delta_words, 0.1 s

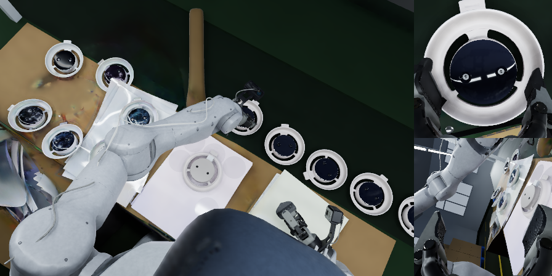R 218 869 68, -60 -13 79, 18 94 29, 97. L 142 1034 423, 38 86 35, 68 0 -73, 97. Camera 1064, 0 95 31, 100 0 0

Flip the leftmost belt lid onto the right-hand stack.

R right 0 open 1 L right 1 down 5 near 1 tipaway 0 close 1
